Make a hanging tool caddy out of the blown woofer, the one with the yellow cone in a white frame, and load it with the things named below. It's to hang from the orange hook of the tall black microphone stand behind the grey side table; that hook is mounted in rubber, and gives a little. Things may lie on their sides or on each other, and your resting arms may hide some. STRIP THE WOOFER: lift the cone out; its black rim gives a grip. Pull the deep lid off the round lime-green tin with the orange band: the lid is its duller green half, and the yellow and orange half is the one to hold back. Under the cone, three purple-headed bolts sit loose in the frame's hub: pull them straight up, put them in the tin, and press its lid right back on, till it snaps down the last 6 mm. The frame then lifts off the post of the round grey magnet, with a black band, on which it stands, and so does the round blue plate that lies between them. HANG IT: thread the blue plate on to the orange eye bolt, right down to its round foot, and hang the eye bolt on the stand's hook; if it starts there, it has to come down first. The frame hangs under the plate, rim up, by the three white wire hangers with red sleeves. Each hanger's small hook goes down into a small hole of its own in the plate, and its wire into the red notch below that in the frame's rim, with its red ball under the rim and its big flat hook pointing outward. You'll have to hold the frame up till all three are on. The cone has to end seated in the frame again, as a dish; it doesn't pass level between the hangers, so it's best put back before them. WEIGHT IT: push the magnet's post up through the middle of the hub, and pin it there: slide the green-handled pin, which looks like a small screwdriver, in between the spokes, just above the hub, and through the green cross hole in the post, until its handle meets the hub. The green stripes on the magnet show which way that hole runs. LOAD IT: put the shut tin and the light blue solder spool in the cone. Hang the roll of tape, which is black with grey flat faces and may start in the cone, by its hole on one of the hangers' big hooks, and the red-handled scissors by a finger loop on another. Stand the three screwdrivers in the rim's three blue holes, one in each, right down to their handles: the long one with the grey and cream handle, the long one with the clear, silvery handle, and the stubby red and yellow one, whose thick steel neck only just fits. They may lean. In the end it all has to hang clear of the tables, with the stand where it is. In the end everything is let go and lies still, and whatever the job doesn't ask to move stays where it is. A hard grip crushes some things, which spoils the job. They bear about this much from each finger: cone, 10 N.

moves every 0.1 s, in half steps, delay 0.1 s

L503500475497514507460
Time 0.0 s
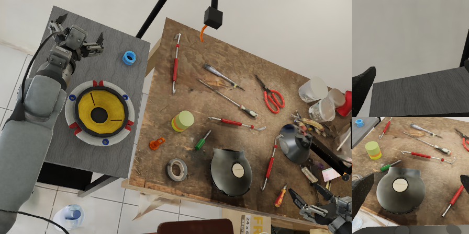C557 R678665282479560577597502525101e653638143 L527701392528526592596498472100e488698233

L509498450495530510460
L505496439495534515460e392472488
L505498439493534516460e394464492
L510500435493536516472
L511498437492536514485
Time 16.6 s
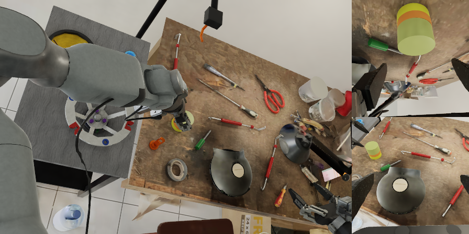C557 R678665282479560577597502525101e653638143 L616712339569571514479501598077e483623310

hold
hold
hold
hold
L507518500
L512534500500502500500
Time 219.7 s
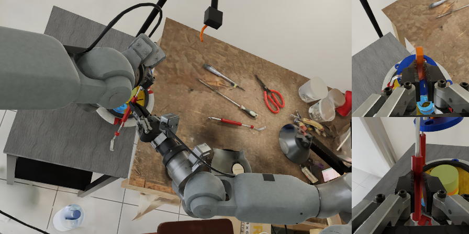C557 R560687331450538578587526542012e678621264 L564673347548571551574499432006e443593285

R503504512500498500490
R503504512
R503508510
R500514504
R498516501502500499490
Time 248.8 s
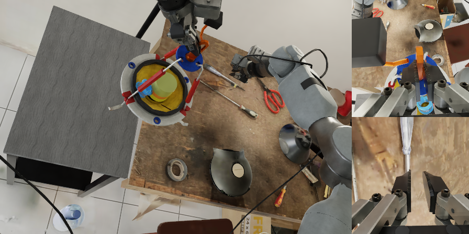C557 R667720394509593535531464588017e660615283 L572624334571570491489499401006e455561277

L503502517
L502502515
L502502515
L502502515
L504504514
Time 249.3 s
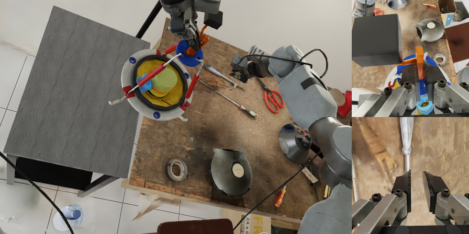C557 R667720394509593535531464588017e660615283 L572624337570570491487500401006e458561279

L504504514
L503506512
L503506512
L502508511
L502510508
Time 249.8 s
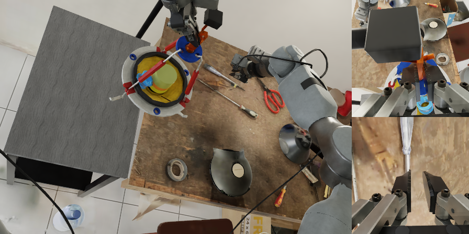C557 R667720394509593535531464588017e660615283 L573626341570570491487500401006e459562282

L500512504
L501514502
L501510502
L500508500
L499508498
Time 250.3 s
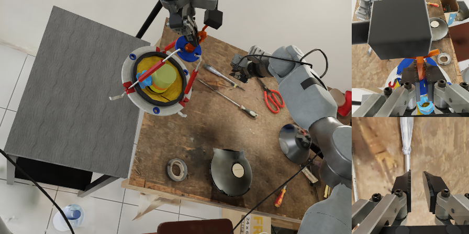C557 R667720394509593535531464588017e660615283 L573627342571570491487500401006e460562282

L499506498
L499506498
L499506498
L499506498
L499506498
L499506498
L497506499
L497506499
L497506499
L497506499
L497506499498500501517
L497504499498500501517
L498504501500500500514
L498502501500500500505
hold
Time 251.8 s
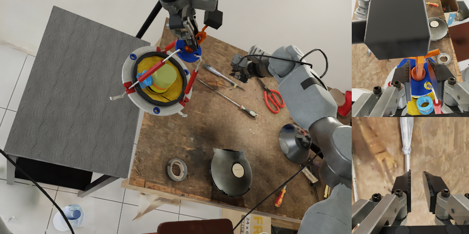C557 R667720394509593535531464588017e660615283 L573627341571570491487500401021e460563283

hold
hold
L485488502
L472474503
L464462510
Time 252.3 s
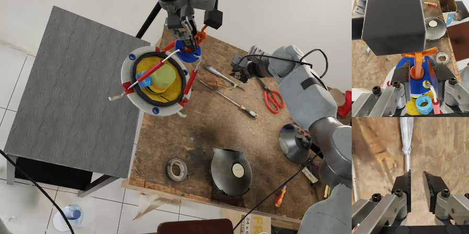C557 R667720394509593535531464588017e660615283 L572627341571570490486499401022e459563282

L463460508
L465462507
L465462507
L478476506
L492490507
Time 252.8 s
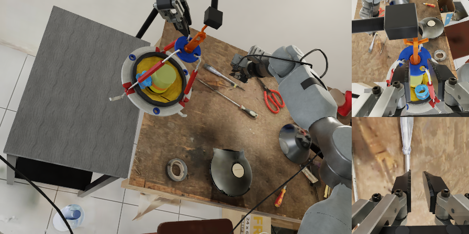C557 R667720394509593535531464588017e659615283 L563618342571570490487500401022e456562278

hold
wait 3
R499520503
R500534504
R501540502
R504530502
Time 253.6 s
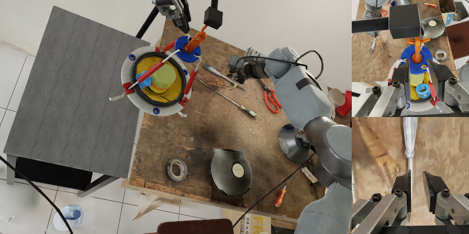C557 R666725394509593534530464588017e658618284 L563618343571570491487500401022e455561278

R504522502
R502518503
R502514503
R502510503
R502510503
